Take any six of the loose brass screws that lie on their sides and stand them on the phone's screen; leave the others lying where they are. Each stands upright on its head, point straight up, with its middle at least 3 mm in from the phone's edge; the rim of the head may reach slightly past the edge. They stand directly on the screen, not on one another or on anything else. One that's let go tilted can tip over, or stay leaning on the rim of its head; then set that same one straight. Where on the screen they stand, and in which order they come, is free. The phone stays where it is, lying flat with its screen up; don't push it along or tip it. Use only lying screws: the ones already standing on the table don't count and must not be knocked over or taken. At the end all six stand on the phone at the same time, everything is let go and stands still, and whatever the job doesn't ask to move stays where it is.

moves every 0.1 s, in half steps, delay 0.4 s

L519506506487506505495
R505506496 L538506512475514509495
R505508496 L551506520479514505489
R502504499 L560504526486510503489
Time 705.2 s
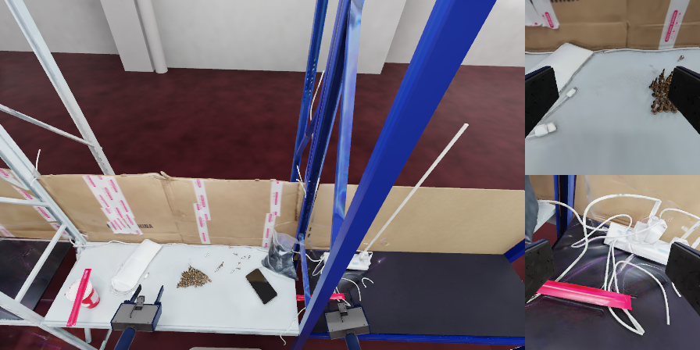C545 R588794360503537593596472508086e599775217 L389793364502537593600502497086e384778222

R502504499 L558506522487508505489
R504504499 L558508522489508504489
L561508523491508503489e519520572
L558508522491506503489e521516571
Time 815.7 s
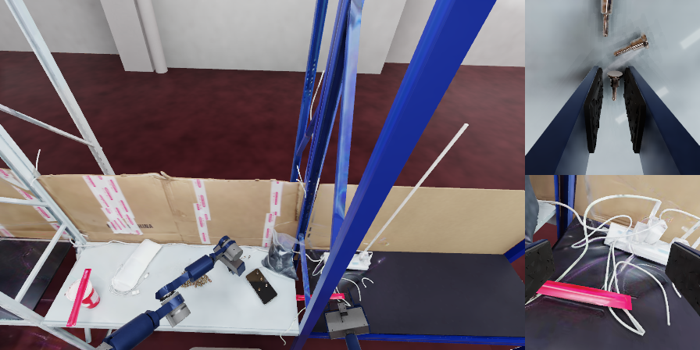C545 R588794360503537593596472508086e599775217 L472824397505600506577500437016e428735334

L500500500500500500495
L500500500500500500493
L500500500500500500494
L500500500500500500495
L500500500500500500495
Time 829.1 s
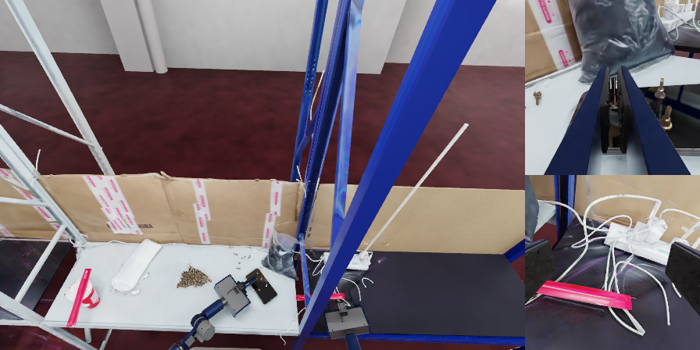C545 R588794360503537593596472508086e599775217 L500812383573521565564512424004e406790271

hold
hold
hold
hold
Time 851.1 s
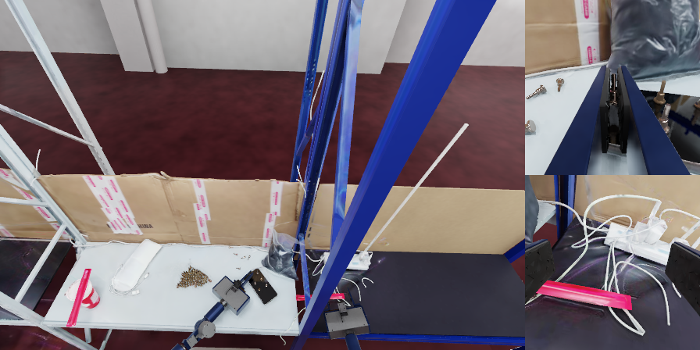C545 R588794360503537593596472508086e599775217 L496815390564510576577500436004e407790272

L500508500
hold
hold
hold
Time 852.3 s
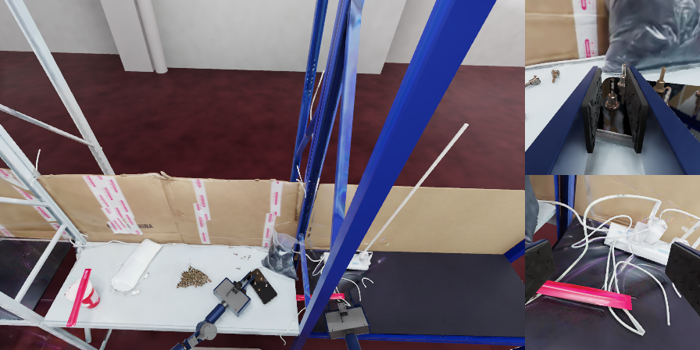C545 R588794360503537593596472508086e599775217 L496817390563510577577500436017e405790274

L475466471
L480456467500500500504
L488458466
L501464466497500499540
L508474468499500498540
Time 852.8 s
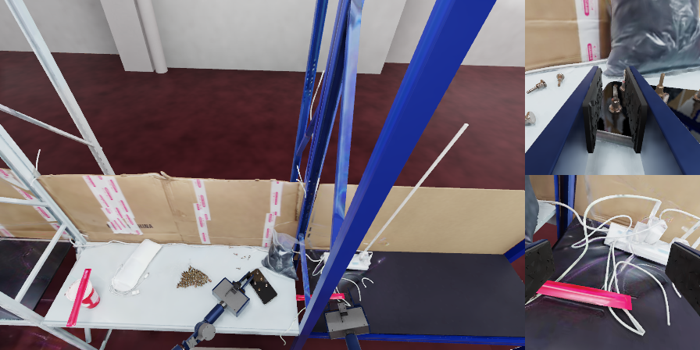C545 R588794360503537593596472508086e599775217 L494815388563509577577500437016e407790270

L509484478500500500540
L506494487500500500527
L503498490500500500508
L504498492
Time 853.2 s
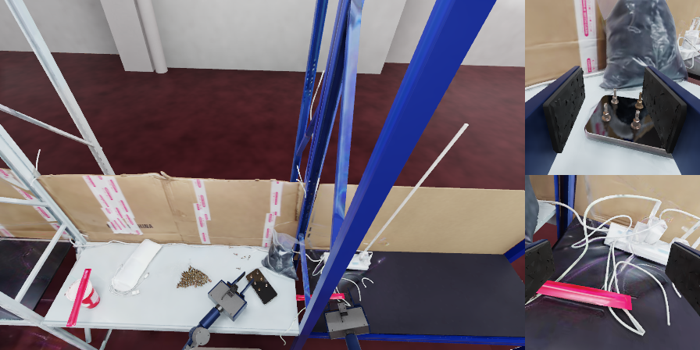C545 R588794360503537593596472508086e599775217 L493805381563509577577500436051e413789257

L503498497
hold
hold
hold
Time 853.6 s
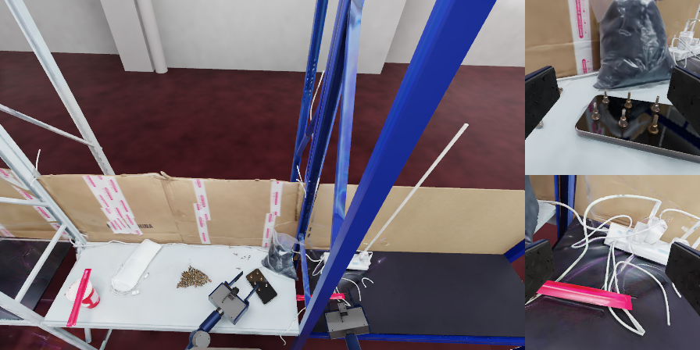C545 R588794360503537593596472508086e599775217 L494804378564510577577500436085e415788253

hold
hold
hold
hold
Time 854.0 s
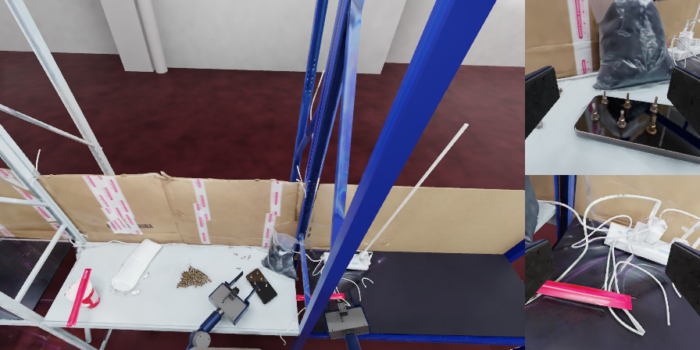C545 R588794360503537593596472508086e599775217 L494804378563509577577500436085e416787253

hold
hold
hold
hold
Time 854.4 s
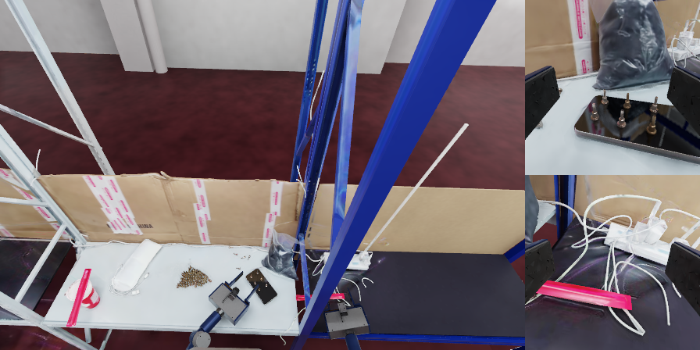C545 R588794360503537593596472508086e599775217 L494804378563509577577500436085e416787253

hold
hold
hold
hold
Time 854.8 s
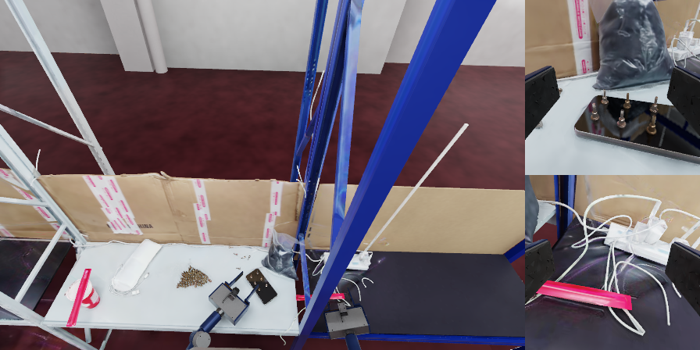C545 R588794360503537593596472508086e599775217 L494804378563509577577500436085e416787253

done
